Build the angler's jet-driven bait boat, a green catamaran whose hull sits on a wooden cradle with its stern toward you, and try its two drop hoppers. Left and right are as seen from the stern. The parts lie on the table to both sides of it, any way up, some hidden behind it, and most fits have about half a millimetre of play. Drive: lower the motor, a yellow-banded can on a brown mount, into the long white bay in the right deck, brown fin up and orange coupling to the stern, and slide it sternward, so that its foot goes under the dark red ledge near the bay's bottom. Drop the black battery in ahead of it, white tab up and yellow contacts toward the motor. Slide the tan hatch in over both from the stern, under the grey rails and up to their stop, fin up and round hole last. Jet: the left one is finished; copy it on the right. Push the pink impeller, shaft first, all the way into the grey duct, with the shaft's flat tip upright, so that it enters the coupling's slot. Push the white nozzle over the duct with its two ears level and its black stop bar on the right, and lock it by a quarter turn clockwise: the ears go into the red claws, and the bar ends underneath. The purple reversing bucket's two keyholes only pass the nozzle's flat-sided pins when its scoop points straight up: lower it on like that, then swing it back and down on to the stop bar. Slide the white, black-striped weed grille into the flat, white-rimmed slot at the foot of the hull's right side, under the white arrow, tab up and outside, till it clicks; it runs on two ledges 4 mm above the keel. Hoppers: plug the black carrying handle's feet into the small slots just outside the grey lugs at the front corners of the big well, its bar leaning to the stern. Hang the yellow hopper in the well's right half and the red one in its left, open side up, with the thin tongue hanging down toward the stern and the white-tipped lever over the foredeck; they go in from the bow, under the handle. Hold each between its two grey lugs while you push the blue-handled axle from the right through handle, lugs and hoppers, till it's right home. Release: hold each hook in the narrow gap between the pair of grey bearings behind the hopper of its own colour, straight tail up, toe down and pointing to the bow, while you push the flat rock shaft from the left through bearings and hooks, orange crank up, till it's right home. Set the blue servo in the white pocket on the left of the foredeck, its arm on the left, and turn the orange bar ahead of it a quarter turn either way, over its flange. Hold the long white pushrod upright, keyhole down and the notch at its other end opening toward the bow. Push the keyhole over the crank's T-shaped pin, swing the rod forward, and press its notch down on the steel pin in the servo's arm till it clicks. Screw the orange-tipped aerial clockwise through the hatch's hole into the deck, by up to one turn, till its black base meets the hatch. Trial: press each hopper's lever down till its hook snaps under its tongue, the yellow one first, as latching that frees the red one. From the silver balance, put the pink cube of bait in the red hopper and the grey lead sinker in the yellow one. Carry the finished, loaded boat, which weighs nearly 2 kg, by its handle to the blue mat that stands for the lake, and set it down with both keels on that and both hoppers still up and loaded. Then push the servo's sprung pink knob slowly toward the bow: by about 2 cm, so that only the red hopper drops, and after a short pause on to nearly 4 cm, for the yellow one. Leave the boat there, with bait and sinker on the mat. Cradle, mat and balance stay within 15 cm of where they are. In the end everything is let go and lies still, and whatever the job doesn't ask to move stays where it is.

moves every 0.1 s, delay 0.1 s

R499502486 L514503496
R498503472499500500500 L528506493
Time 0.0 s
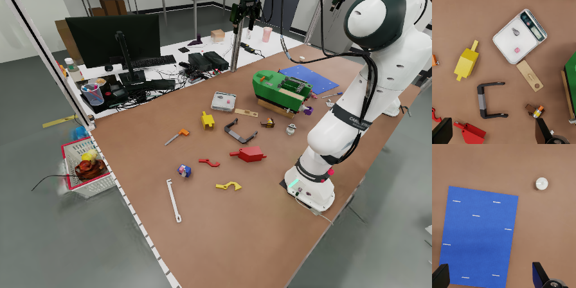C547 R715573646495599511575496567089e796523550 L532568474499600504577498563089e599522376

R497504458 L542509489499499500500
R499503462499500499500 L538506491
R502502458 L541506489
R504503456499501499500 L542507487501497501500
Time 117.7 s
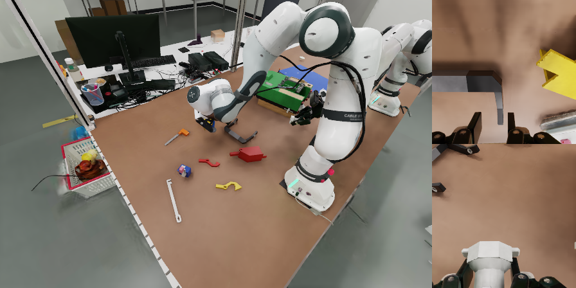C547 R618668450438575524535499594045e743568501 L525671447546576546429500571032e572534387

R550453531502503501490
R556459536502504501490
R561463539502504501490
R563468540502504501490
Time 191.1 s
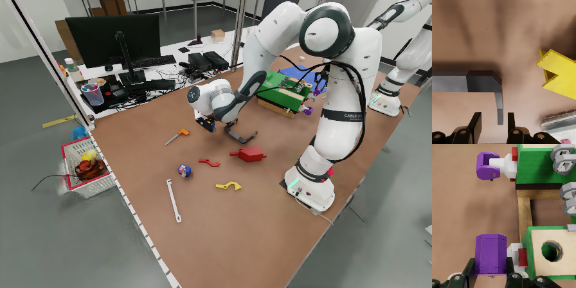C547 R676654515466582454419499558035e785524539 L525671447546576546429500571032e572534387

R501504499
R500504499
R500503499
R500503499
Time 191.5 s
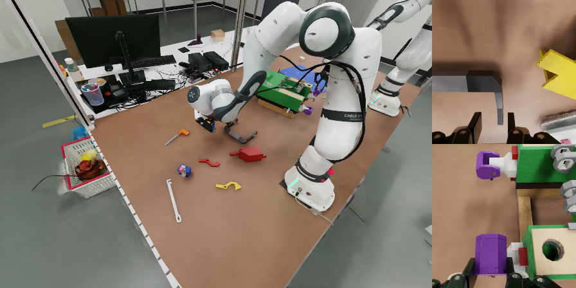C547 R676655515466582454419499558035e785524540 L525671447546576546429500571032e572534387

R500503499
hold
hold
hold
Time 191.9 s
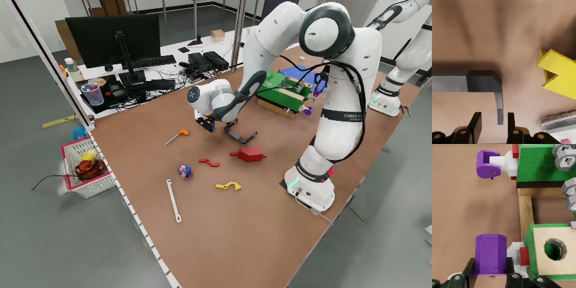C547 R677656515467582454419500558035e784525541 L525671447546576546429500571032e572534387

hold
hold
hold
hold
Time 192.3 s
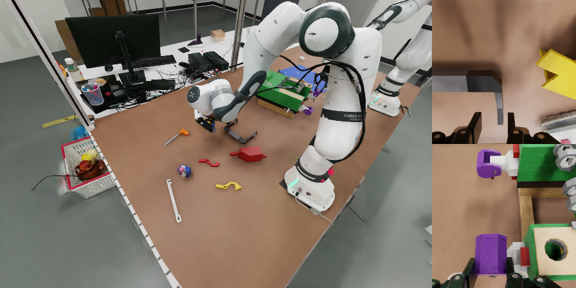C547 R677656515467582454419500558035e784525541 L525671447546576546429500571032e572534387

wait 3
R500496501
R500493501
R500496501
R501500501
R502504500
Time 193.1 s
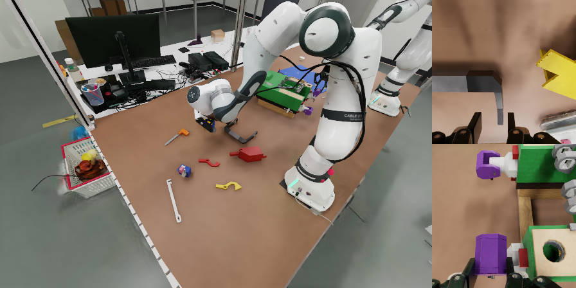C547 R676656515466582454418499558035e784525542 L525671447546576546429500571032e572534387

R502507500
R502510500
R502512500
R502513500
R502514500
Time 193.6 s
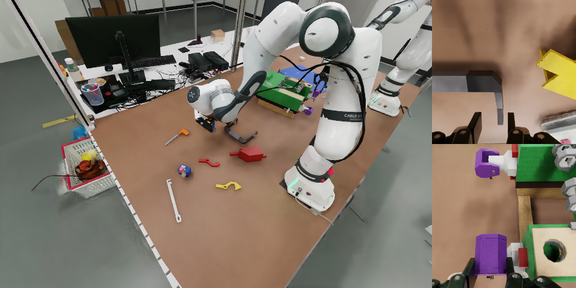C547 R676657515466582454419499558035e783525543 L525671447546576546429500571032e572534387

R502514500
R502511500
R502508500
R501505501
